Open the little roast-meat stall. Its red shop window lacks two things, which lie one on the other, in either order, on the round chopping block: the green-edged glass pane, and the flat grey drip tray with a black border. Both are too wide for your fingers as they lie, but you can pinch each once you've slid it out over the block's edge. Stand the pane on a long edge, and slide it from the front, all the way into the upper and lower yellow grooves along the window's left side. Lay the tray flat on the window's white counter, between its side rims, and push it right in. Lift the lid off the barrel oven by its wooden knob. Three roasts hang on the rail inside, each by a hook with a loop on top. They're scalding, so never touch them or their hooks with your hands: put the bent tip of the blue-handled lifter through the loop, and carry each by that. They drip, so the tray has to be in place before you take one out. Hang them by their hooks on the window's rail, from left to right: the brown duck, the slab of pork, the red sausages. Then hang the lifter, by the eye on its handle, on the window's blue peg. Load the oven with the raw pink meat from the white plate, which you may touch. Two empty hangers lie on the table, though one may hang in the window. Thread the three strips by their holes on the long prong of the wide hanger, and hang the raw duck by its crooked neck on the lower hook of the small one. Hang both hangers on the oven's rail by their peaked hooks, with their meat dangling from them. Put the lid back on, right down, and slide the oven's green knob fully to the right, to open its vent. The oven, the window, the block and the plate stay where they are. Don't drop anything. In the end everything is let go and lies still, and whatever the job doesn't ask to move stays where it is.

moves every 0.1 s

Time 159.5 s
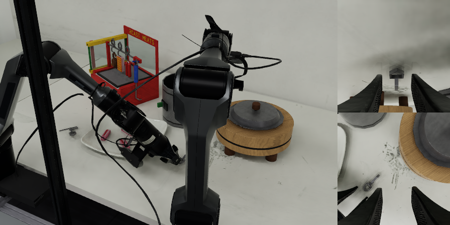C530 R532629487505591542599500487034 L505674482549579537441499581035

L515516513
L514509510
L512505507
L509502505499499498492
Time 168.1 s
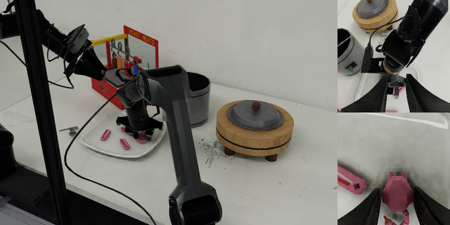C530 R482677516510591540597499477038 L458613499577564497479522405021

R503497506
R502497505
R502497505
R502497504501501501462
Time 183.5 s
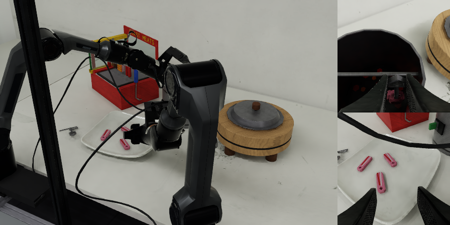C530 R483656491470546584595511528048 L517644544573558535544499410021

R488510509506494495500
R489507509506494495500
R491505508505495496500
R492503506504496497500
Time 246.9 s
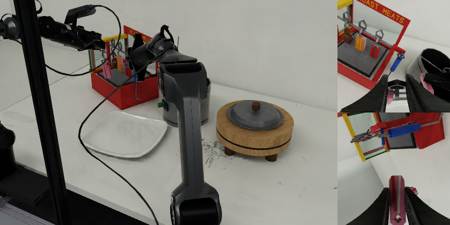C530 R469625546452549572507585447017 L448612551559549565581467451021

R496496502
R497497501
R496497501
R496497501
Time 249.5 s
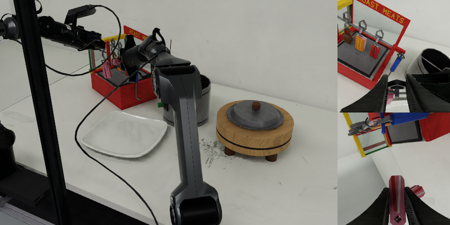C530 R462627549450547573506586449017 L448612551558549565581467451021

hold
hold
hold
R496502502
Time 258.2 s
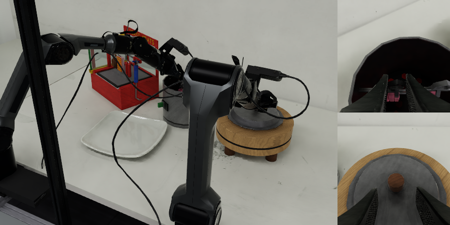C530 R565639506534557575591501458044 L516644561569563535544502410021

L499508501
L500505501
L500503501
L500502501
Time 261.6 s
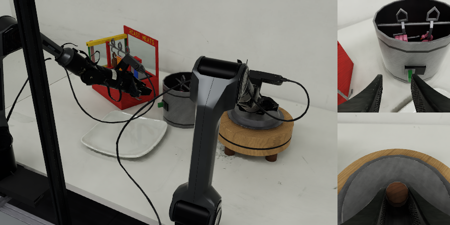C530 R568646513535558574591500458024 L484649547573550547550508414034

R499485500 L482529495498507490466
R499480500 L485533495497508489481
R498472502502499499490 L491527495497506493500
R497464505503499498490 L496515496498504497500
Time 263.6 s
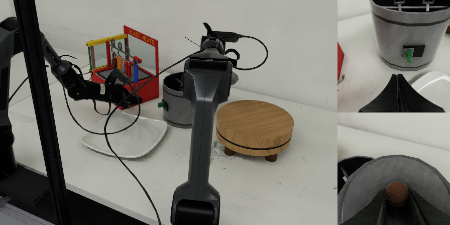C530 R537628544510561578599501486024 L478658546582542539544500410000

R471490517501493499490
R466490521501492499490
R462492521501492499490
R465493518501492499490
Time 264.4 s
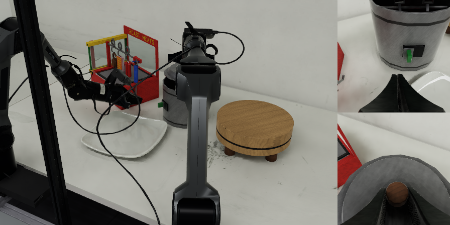C530 R519630555500563578600501499024 L478658546582542539544500410000

R493497503502498499490
R496498502
R498498502503499499490
R497499502503499499490
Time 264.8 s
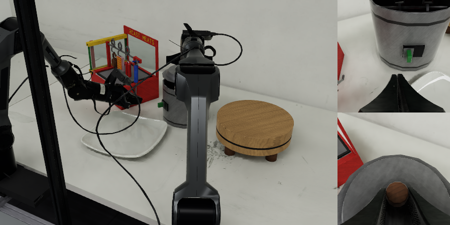C530 R517632556499563577600501500024 L478658546582542539544500410000

R497500503503499499490
R497500503503499499490
R497497502503499499490
R498494501503499499490
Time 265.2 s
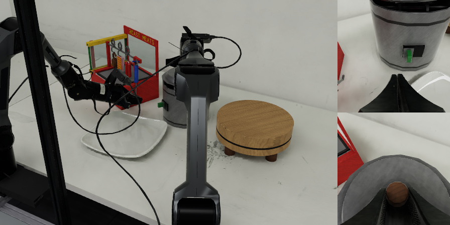C530 R517635556499564577600501500024 L478658546582542539544500410000

R498492501504499499490
R498491501504499499490
R498491500503499499490
R498490500503499499490
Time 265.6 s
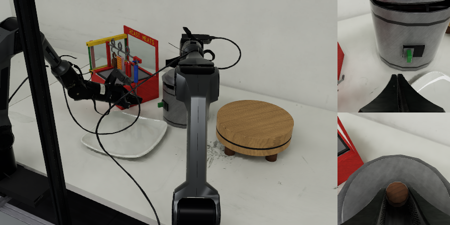C530 R517635556499563577600501501024 L478658546582542539544500410000

R499490500503499500490
R499491500
R500493500
R501496500
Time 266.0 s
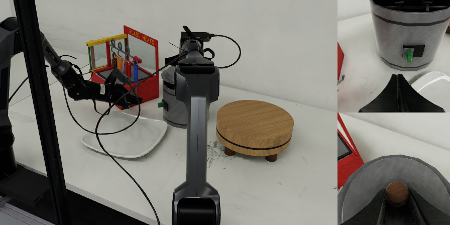C530 R516633557498561579600500502024 L478658546582542539544500410000

hold
hold
hold
R502503498
R502506497500500499490
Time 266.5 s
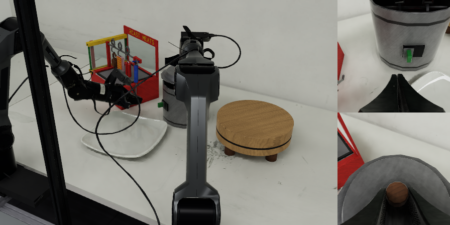C530 R516633556498561579600501502024 L478658546582542539544500410000

R502509496
R503510496499500498490
R503509496
R503508496
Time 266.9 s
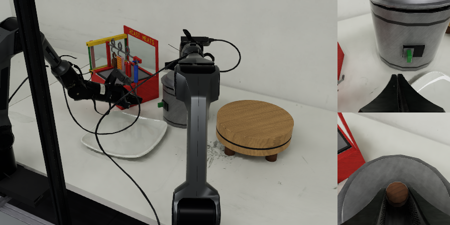C530 R516636555498562578600500502024 L478658546582542539544500410000

R503506497
R502504499
R502503499
R502503499
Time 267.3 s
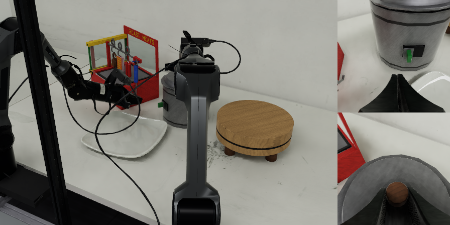C530 R516637554498561579600500502024 L478658546582542539544500410000

R502503499
R502503500
R502503500
R502503499
R501502500
R501503502
R501504503
R500503505
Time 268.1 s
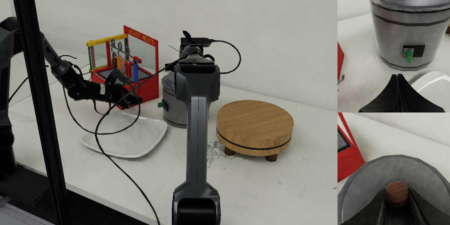C530 R517637554499561579600499502024 L478658546582542539544500410000

R499502507
R499503506
R499502503
R499502501
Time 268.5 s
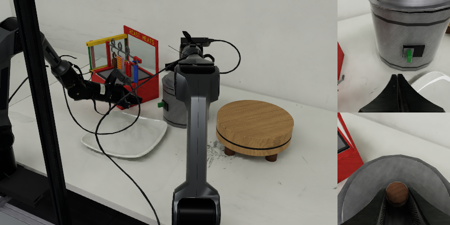C530 R517637556499561579600498502024 L478658546582542539544500410000

R499502501
R499502501498501501517
R499502501498501501517
R499502500499501502513
R499508498497501502500
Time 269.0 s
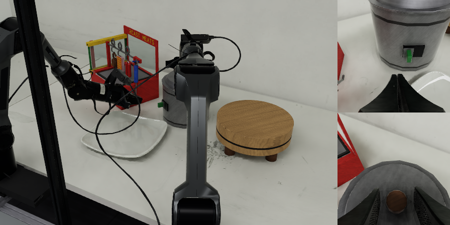C530 R517635557500559581600498502039 L478658546582542539544500410000

R499511497496501501500
R499510497497500501500
R499508499
R499506499
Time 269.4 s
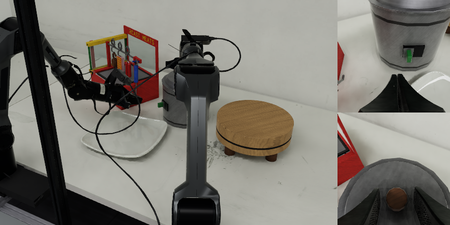C530 R517636556500561580600499501039 L478658546582542539544500410000

R499506499
R500504499
R500503500
R500501500
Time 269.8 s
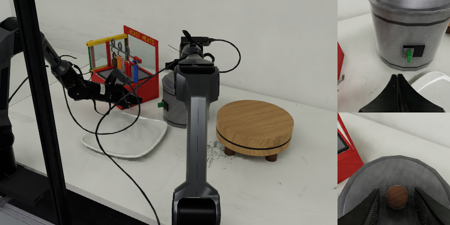C530 R517637556499561579600499502039 L478658546582542539544500410000

hold
hold
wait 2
R500495493 L513506504
R500491486499501500500 L526512508
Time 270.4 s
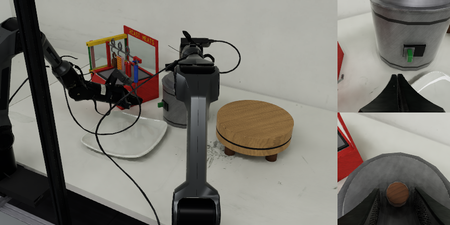C530 R517638555499563578600499502039 L480660546581543539544499410000

R500486481 L536515511
R501484486 L528510508
R507481486499502501506 L515505505
R512480486498503501506 L506502502
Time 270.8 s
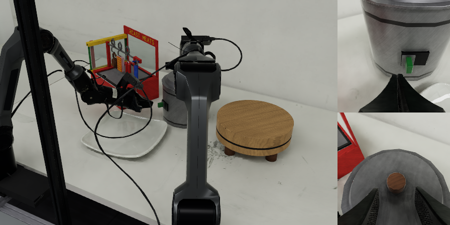C530 R517634550500563577600499501043 L487663548582542539544499410000

R511482487497503501500 L503501502
R515483492497504501500 L502500501
R516485497497505501500 L502500501
R516485500497505501500 L502500501
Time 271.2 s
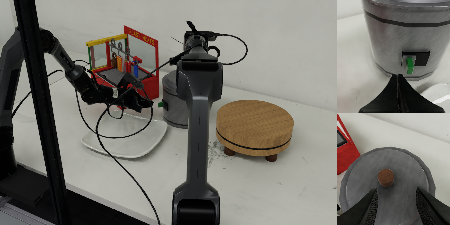C530 R521630548501567575600500498045 L487663549582542540544499410000

R515488501497504501500 L502500500
R513492501497504500500
R512494501497504500500
R511494501497504501500
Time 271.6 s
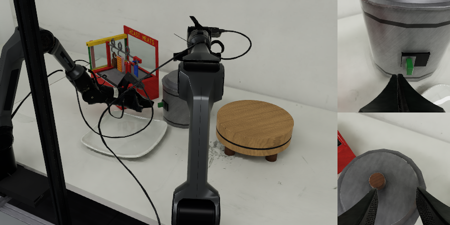C530 R524628548503569572600500495045 L488663549581542540544500410000

R512493501498503501500
R511493501498503500500
R507494501
R504496501
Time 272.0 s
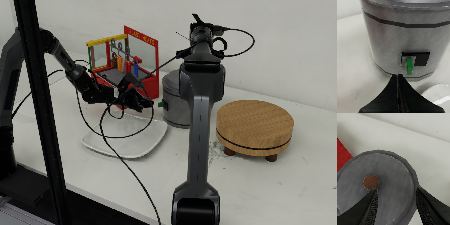C530 R526627548504571570600500494045 L488663549581543540544500410000

R503496500
R503496500
R503496501
R503496501
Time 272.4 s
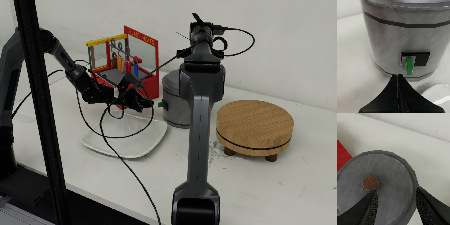C530 R527627548505571570600500493045 L488663549581543539544500410000

R502497500
hold
hold
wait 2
L510500505
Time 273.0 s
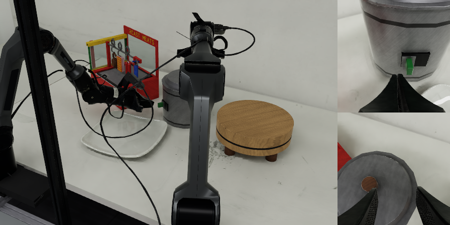C530 R527626548505571570600500492045 L488663549581542540544500410000

L521500509500499499500
L521500503
L515501494
L509501488
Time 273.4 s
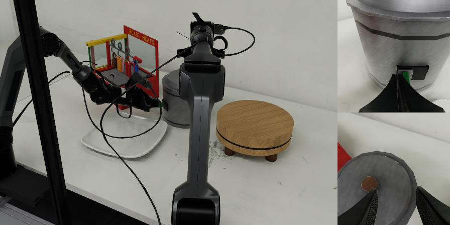C530 R527626548505571570600500492045 L494663549582542540545499411000

L507501486
L505501488
L504501489
L502502491
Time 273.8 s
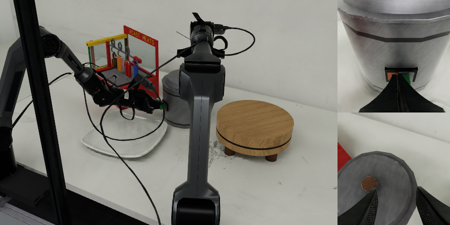C530 R527626548505571570600500492045 L496663546581541541545500411000

L501501491
L501501491
L502501491
L501501492
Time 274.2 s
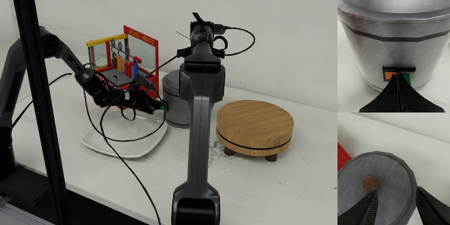C530 R527626548505571570600500492045 L497663546581541542546499411000

L501501492
L497500497
L493500502
L482500500
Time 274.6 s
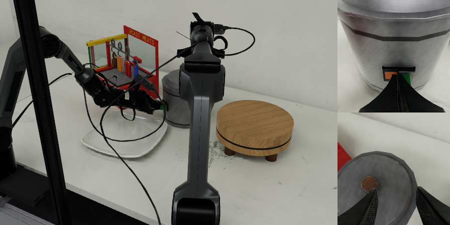C530 R527626548505571570600500492045 L496664546581542541545499411000

L474500498
L477498498
L482489496501500497540
L484485494501500497540
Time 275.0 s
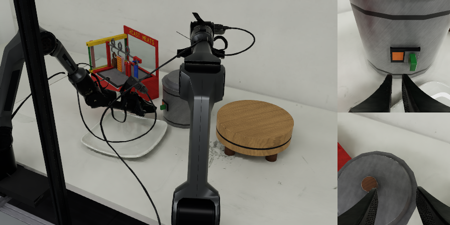C530 R527626548505571570600500492045 L489665545580544540545500411021

L484484493501501497538
L486485494501501497518
L488487495501501498506
L490488495
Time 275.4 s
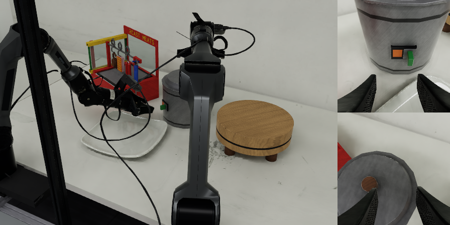C530 R527626548505571570600500492045 L485662543581543540545500410050

L490489496
L490490496
L490490496
L492491497
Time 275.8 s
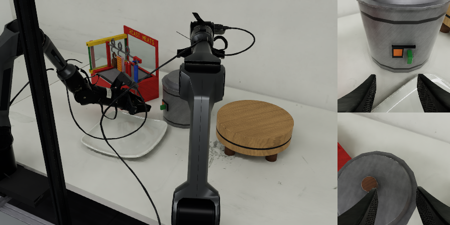C530 R527626548505571570600500492045 L483660542581543540545500411050

L494493498
L496494498
L497495499
L497495499
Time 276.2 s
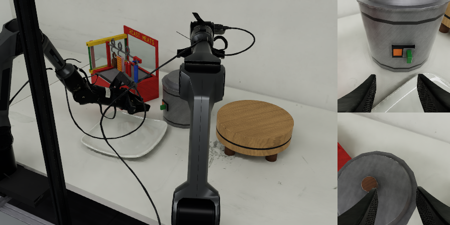C530 R527626548505571570600500492045 L482660542581543540545500411050

L497495499
L498496499
L499496499
L500498500
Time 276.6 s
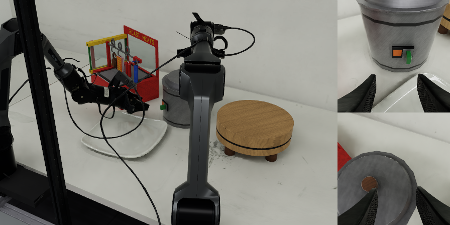C530 R527626548505571570600500492045 L482659541581542540544499410050

hold
hold
hold
hold
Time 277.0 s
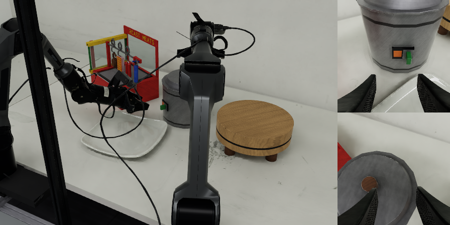C530 R527626548505571570600500492045 L482659542582542540544499410050

hold
hold
hold
hold
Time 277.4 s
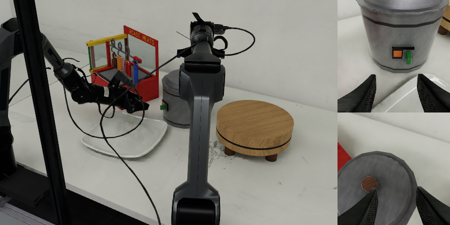C530 R527626548505571570600500492045 L482659542582542540544499410050

hold
hold
hold
hold
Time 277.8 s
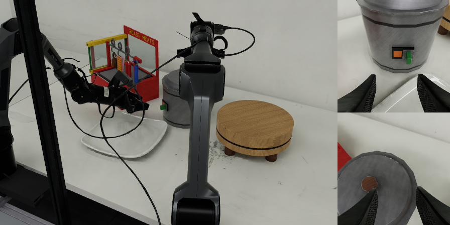C530 R527626548505571570600500492045 L482659542582542540544499410050

done
